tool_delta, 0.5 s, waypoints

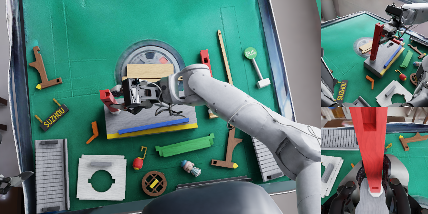R -136 969 190, -96 24 -12, -12 1 99, 26. L -333 817 43, 71 3 70, 70 -16 -70, 120. Camera 1147, 0 98 17, 100 0 0

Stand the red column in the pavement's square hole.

R494499501500500500474 L500500500500500500501
